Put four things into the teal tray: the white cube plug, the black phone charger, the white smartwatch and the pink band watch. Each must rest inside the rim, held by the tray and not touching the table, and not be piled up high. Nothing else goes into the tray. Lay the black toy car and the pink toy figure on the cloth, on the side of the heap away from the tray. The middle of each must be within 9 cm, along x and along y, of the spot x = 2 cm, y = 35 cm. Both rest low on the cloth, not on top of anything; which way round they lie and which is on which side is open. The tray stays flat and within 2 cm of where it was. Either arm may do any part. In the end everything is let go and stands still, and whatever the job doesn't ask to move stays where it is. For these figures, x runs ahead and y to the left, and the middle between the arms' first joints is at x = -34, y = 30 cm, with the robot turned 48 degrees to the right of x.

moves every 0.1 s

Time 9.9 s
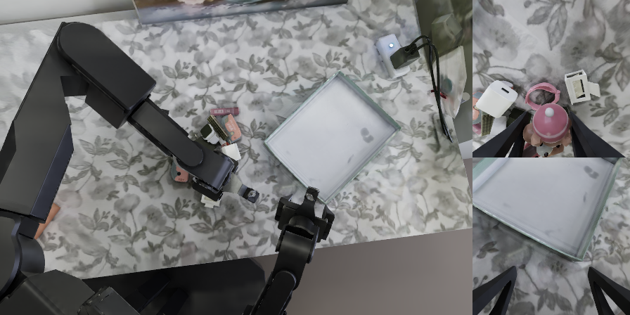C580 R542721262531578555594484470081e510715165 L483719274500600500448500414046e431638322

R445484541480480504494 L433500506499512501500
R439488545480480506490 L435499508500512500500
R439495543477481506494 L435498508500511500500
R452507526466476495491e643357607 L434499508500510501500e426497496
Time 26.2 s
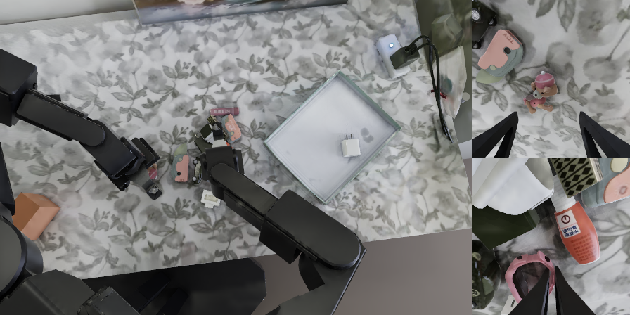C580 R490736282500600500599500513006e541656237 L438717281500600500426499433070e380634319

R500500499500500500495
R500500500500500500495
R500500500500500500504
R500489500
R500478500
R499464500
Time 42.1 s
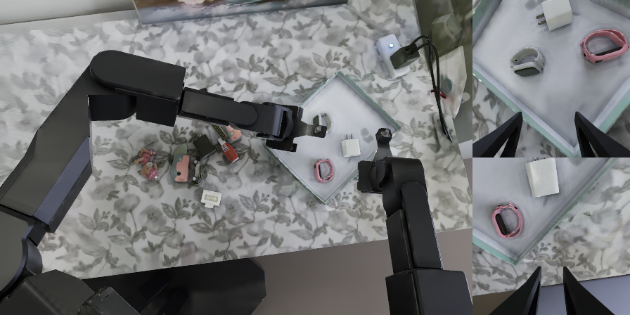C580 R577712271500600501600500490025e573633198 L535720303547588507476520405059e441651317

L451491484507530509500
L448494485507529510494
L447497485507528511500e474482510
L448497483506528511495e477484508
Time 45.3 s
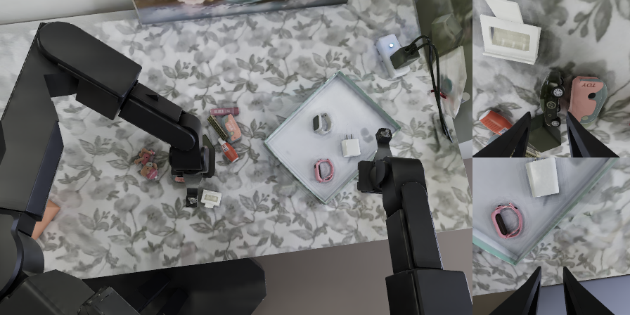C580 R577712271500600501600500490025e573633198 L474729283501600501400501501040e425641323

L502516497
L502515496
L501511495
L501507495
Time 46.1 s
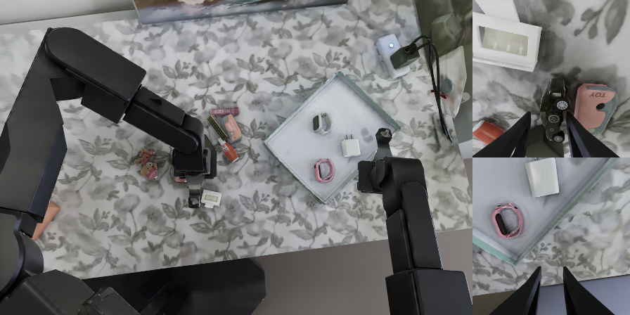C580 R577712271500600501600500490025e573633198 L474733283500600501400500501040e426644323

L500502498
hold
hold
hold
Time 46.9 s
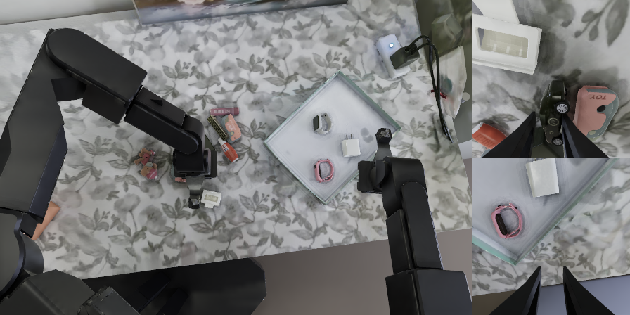C580 R577712271500600501600500490025e573633198 L474733283500600500400500501026e426644322

L500500499500500500488
L500500500500500500488
L500500499500500500494
L500500500500500500494
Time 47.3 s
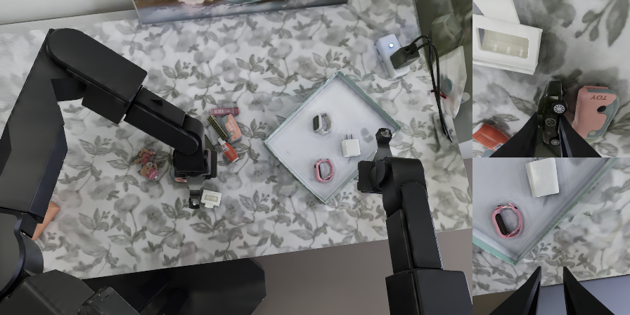C580 R577712271500600501600500490025e573633198 L474733282500600500400500501022e426644322

L499489499500500500494
L499478500500500500504
L501465502
L503456506
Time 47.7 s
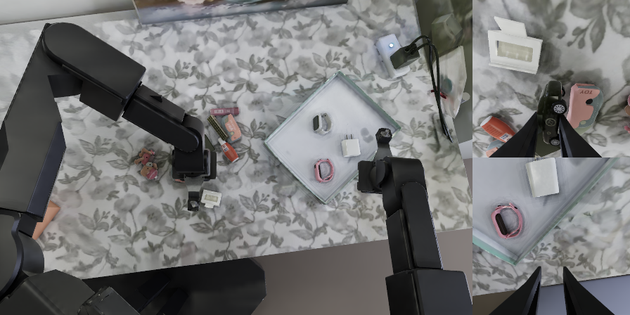C580 R577712271500600501600500490025e573633198 L474725281498600498400498501023e426640323

L502465506
L501476504
L499487502
L499492504
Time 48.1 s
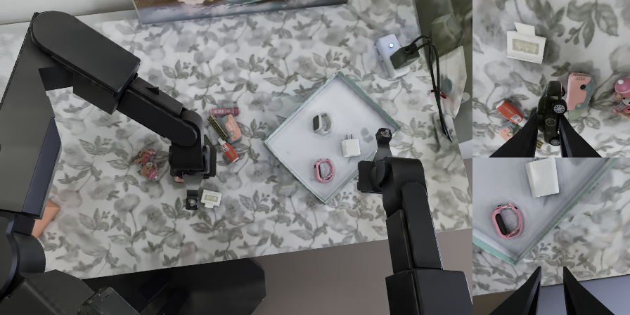C580 R577712271500600501600500490025e573633198 L475718281499600499400499501023e426634324

L499494505
L499495504
L500495504
L500495504
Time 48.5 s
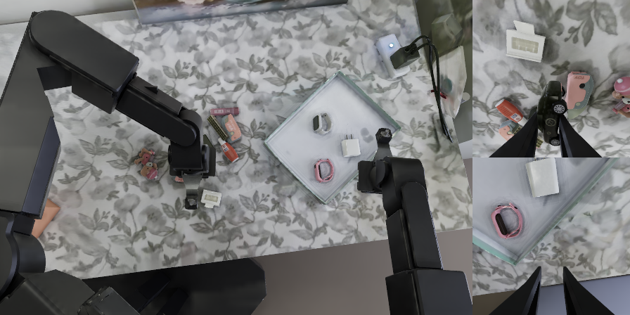C580 R577712271500600501600500490025e573633198 L474718282499600499400499501023e425633324

L500496503
L500498501
hold
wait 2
R489500502500498500500 L489499501
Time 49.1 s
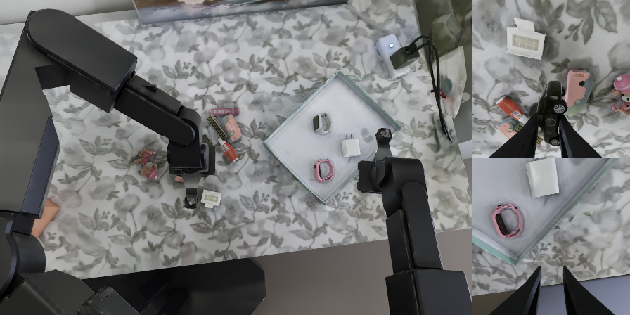C580 R577712271500600501600500490025e573633199 L474717282500600500400500501023e423632324

R479500505500495500500 L479500502
R456499511500490500507 L460500504500498500500
R442500516500487500507 L448502503500498500500
R427500522500482501508 L438502501499498501500
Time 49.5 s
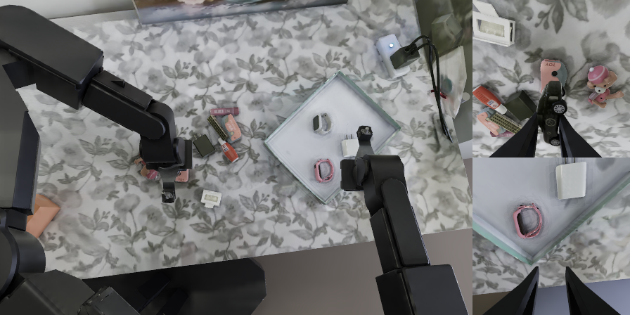C580 R565712274501600501600499499032e572633201 L459716286502600502400502498023e407631324

R422499524500481501505 L435504498498498502500
R425501520500483501507 L436503498498498501500
R429502518500484500505 L435502498498497501500e428501480
R429504517499485500506e477502539 L436504498498497501500e429499474
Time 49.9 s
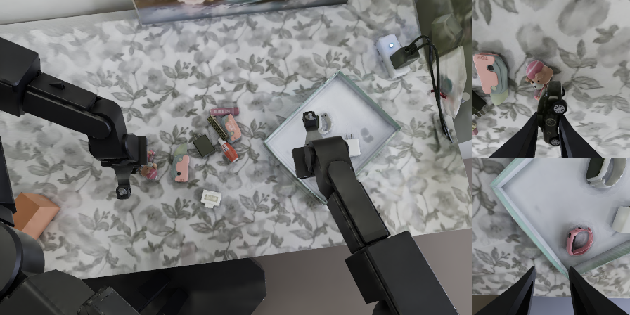C580 R540712282501600501598499518039e566634214 L433717288500600501400500495023e380630319

R426505517499485501500 L440506499498497500500
R427506517500485501506 L459520498
R429506517500486501500 L474533496499498501500
R430510515500487500506 L490535494
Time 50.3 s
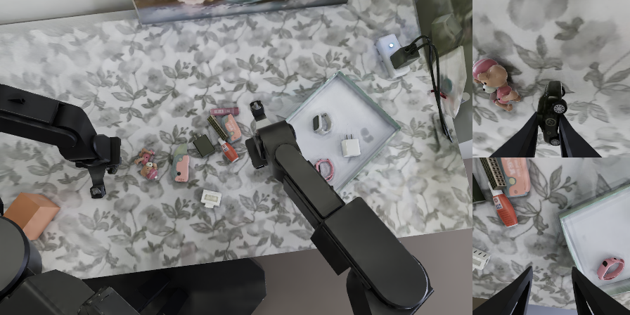C580 R515713290501600502594499534046e555636228 L419724288502600501400502493023e365630312

R429512515499487500500 L492531497498499503500
R432511515499488501505e456506538 L499524500
R437510517500489500500 L497520498
R449508514499491499500 L497513499
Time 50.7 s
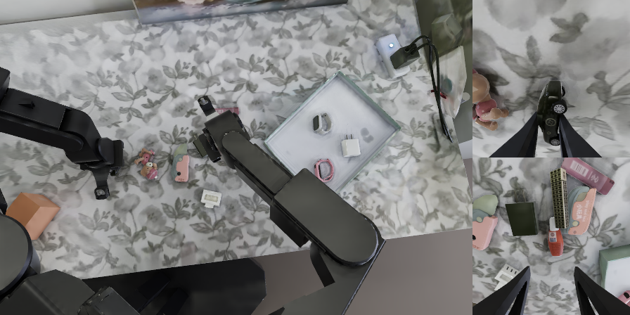C580 R490716296500600501587500549051e540638242 L418731288502600501400502492023e367634314

R455507514500493499500 L497508498
R469508509500495500500 L499505499
R477507506499496500500 L498505499
R489505503 L498506499
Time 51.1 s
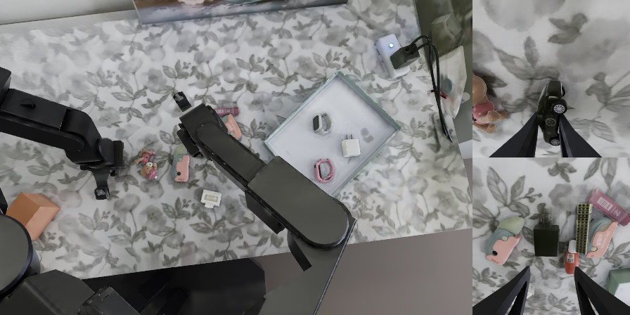C580 R480717299500600501584500554051e532639247 L418732288501600500400501492023e368634314

R493503502 L499505499
R494503500 L499504498
R494503500 L500502499
R494503500 L499502499
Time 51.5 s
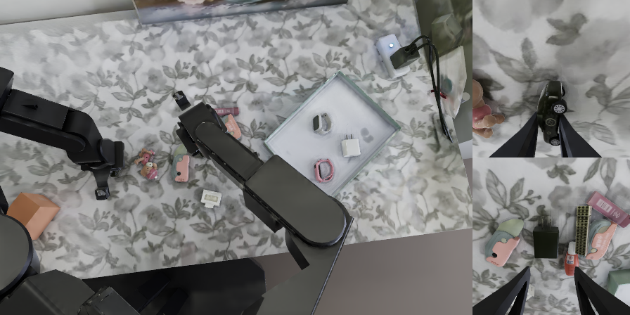C580 R479718299500600501584500554051e531639248 L418733288501600500400501492023e368635314

R495502499
R497501499
hold
hold
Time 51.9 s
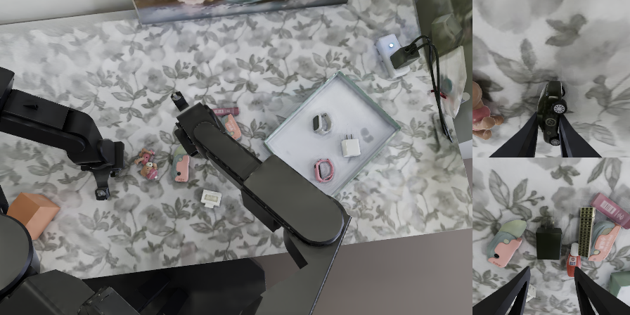C580 R478718299500600500584500555051e530640248 L418733288500600500400500492023e368635314

R497510499503502502507 L500500500500501500518
R495519498506503504507 L500500500500501500518
R496530493503502503505 L500500500500500500512
R499532492
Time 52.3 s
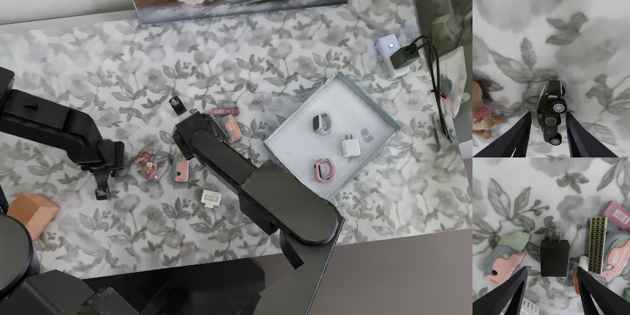C580 R475726299497600506584499554057e529646247 L418733288501600500400501493039e368635314

R504526496 L499489500
R508519501e502520493 L500478500
R507513502e503518493 L503464501
R501512500500503503500 L505457504502499498500
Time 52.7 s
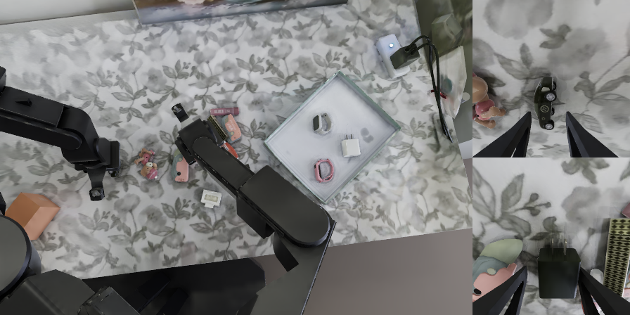C580 R475734298498600506584499554058e528653246 L416725287497600498400497492039e366631313

R504505502 L505465504502500497500
R506500503 L506475503502501496500
R505499502 L503486503
R505499502 L503492502
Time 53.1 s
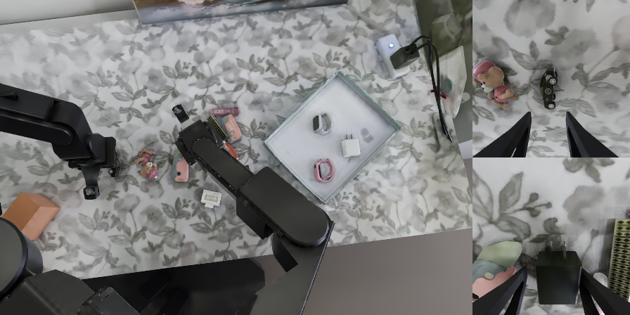C580 R475735298497600506585499553058e528654246 L417718287499600499400499493039e363627311

R505499502 L502495502
R505499502 L502495502
R505499502 L502495502
R505499501 L502495502
R505500501 L501496502
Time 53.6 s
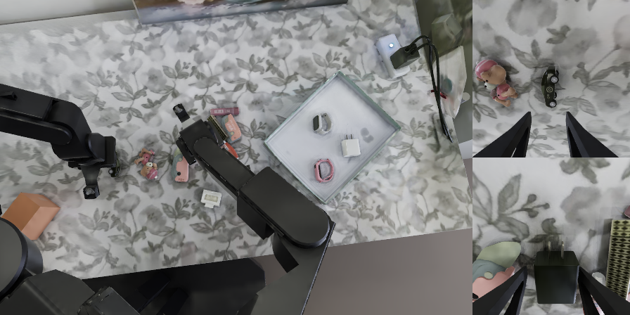C580 R476735298497600507585499553058e528654246 L418717287500600499400500493039e362627311

R503500501 L501498501
hold
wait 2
R500499500500500500494
R500499500500500500494
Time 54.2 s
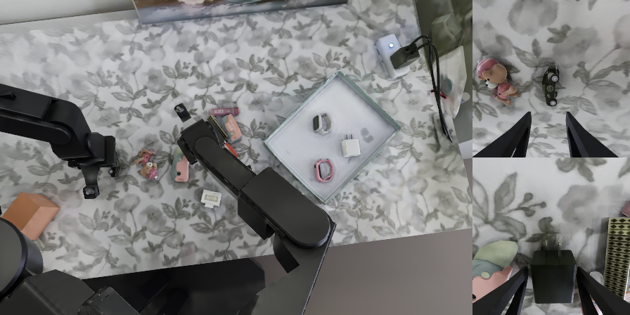C580 R476735299497600507585499552056e528654245 L418717288500600500400500493039e362627311

R500500500500500500488
R500500500500500500488
R500500500500500500488
R500500500500500500488
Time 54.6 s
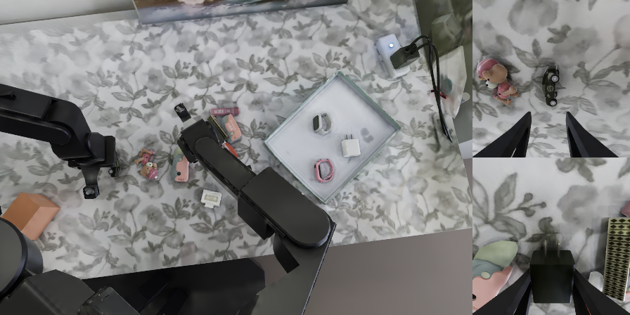C580 R476735299497600507585499552041e528654245 L418717288500600500400500493039e362627311

R500500500500500500494
R500500500500500500494
R500489500500500500494
R500479500500500500504
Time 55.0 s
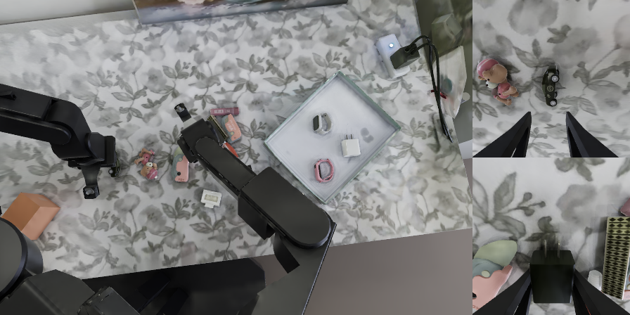C580 R477734299497600506586499552041e529653245 L418717288500600500400500493039e362627311

R499465500
R496457499
R494465498
R493475498
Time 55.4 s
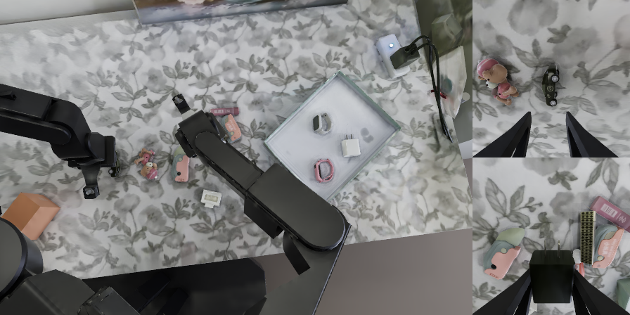C580 R477721299498600507586498551041e532646246 L418717288500600500400500493039e362627311

R495489496
R496495497
R497497497
R497497497
R497497497
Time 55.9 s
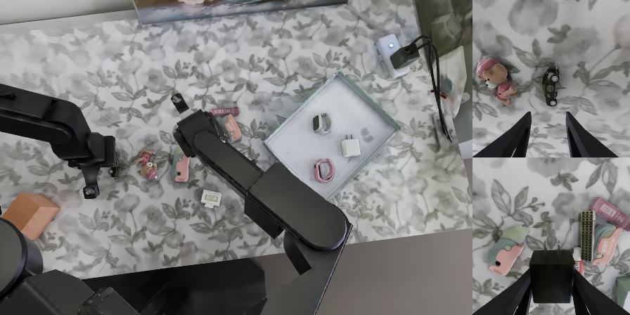C580 R477719299497600507585499552041e533645246 L418717288500600500400500493039e362627311

R497497497
R498498498
R498499499
hold
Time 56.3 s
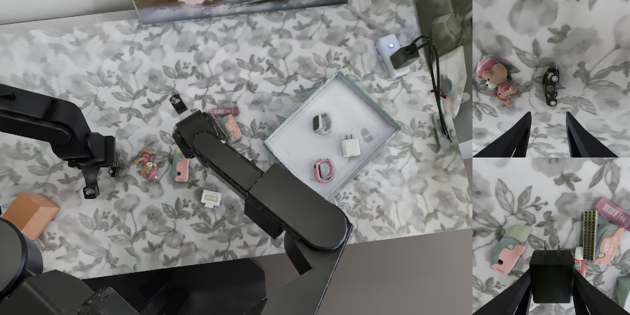C580 R476719299497600507585499553041e533645245 L418717288500600500400500493039e362627311

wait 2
R512500500
R523499500500501500500
R546500501500504500500
R559500502500504500500
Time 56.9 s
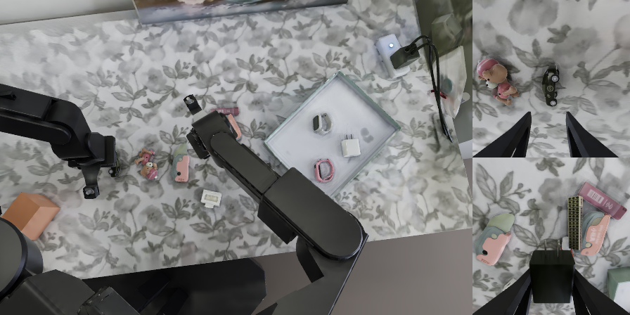C580 R487718298496600506585500552041e540644241 L418717288500600500400500493039e362627311

R567500502500505499500
R570500504500506499500
R571501505500507499500
R573502506501507499500
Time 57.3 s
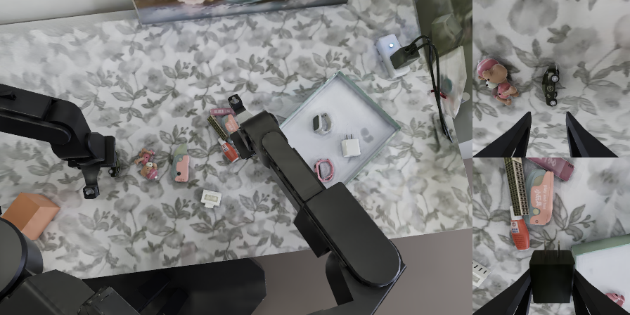C580 R509718297496600506587500549041e550641233 L418717288500600500400500493039e362627311

R573502505501507499500
R574502505500508499500
R561516505500507499500
R549529505500507498500e500519496
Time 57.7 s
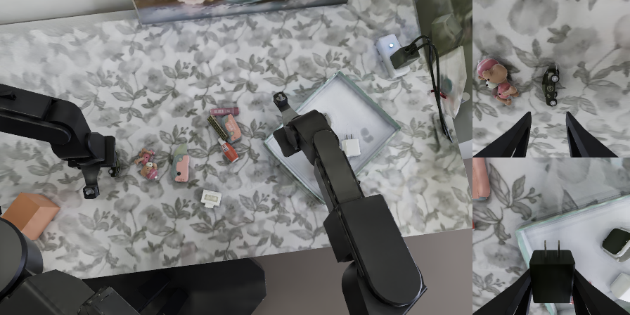C580 R536720299497600508590499544041e556639227 L418717288500600500400500493039e362627311

R528536500499504498500e494525501
R507539497498504501500
R501528499
R499521502
